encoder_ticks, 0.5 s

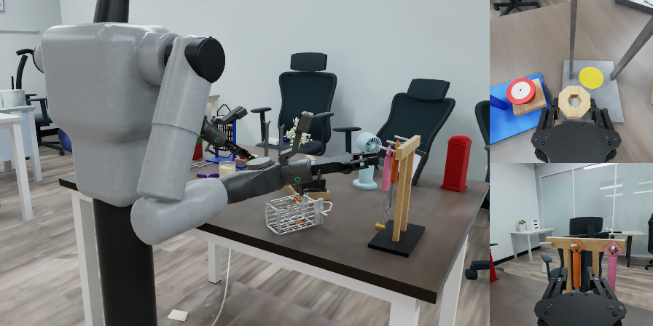R joints -25 4 3 -115 -6 -7 -65, 307 -486 185, 39 -89 22, -91 -41 -2, 32. L joints -71 33 102 -86 -93 5 31, 594 47 46, 75 -33 -57, -40 -92 0, 48. Camera -606 -781 417, 79 56 -26, 58 -81 0
1764,2092,2080,737,1977,1972,1307,32,1241,2421,3212,1073,988,2110,2398,48

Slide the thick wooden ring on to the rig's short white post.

1764,2092,2080,737,1977,1972,1307,32,1256,2410,3219,1096,998,2095,2387,4
